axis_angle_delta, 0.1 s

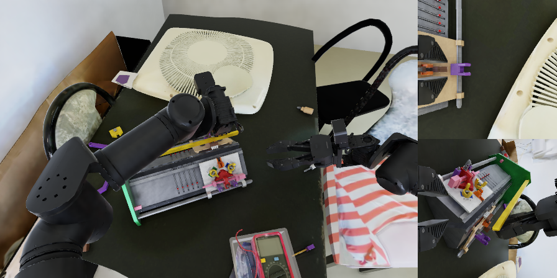R 494 -163 115, 24 87 -42, 96 -26 0, 36. L 605 11 130, 35 7 -94, 19 -98 0, 22. Camera 142 78 750, 57 -8 -82, -13 -99 0

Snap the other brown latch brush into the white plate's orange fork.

right position: 0.0 0.0 0.0; gripper: 3.7
left position: -0.6 0.5 3.1; rotation: -0.86 -0.08 0.50 0.5; gripper: 2.2
